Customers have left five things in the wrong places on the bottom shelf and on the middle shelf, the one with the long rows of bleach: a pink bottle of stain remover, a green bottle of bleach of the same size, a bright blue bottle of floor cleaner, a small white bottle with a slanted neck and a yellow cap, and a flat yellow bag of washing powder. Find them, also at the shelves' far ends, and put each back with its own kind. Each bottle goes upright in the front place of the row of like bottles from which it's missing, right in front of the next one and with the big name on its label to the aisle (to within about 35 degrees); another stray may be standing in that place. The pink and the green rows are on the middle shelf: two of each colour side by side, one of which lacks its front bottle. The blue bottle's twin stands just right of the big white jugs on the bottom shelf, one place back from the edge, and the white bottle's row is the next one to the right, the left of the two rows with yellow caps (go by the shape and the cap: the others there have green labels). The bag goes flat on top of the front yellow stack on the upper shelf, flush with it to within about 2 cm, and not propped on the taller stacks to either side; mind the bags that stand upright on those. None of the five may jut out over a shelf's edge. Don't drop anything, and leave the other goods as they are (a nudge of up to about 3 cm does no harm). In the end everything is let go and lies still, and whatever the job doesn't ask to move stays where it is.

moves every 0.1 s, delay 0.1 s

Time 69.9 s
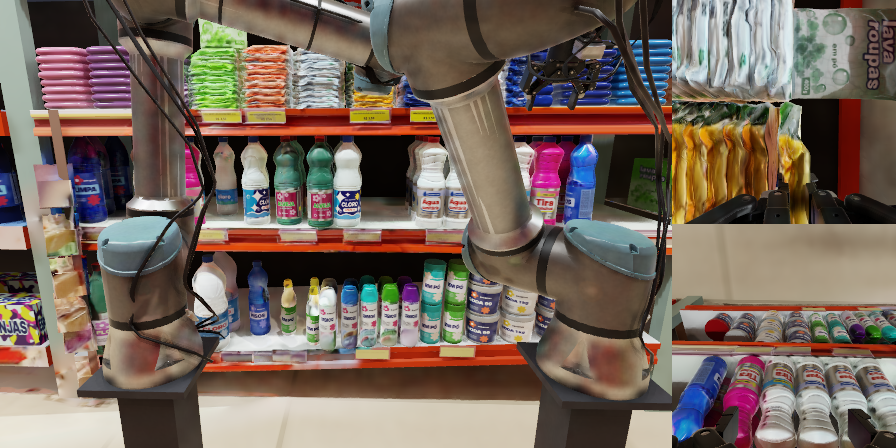C514 R620494486503588547400502504087 L525449524503502600500400502015

L500505504
L500504504
L500504503501500500490
L500504503
L499504503
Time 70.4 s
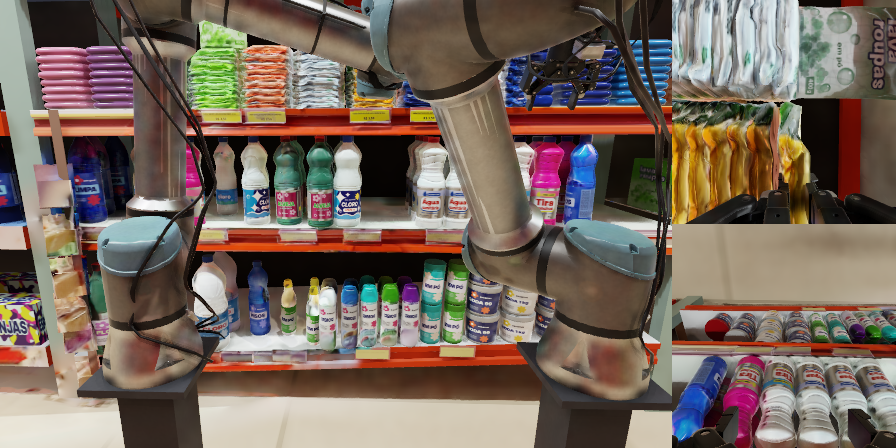C514 R620494486503588547400502504087 L525450525503501600500400501015

L499504503
L499504503
L500504503
L500504503501500501490
L500504502
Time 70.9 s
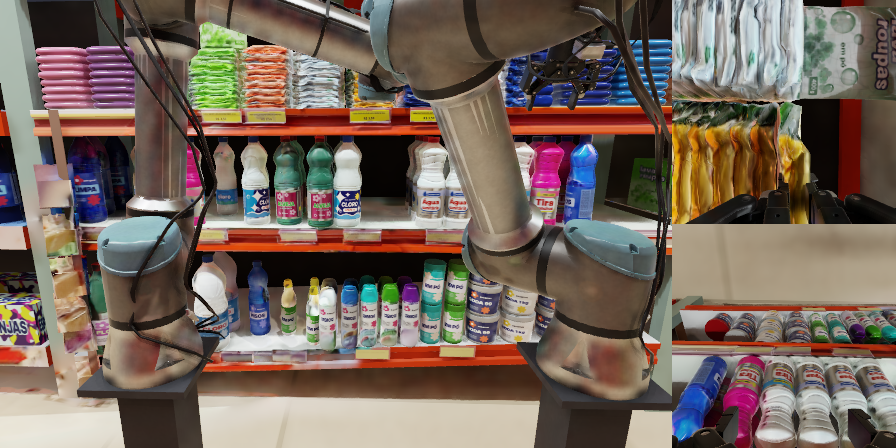C514 R620494486503588547400502504087 L525451525503501600499400501015

L500504502
L500504502
L500504502
L500503502500500500539
L500503502500500500539
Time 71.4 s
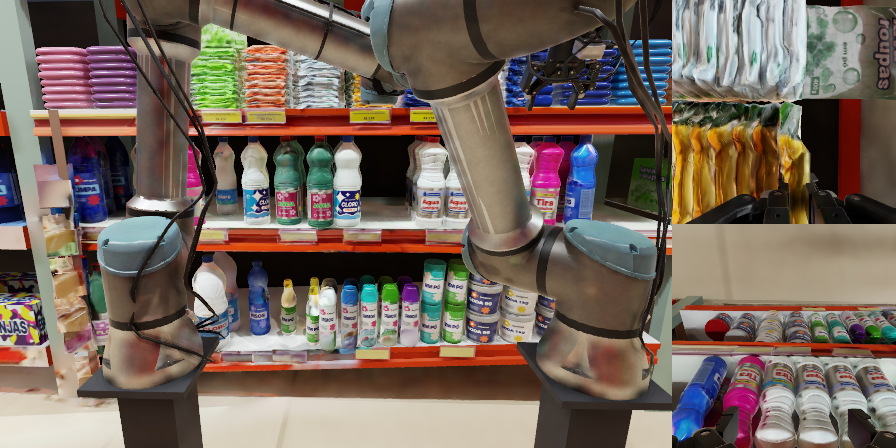C514 R620494486503588547400502504087 L525452526503500600500400500015

L500502501500500500539
L500502501500500500539
L500501501500500500530
L500501501500500500516
hold
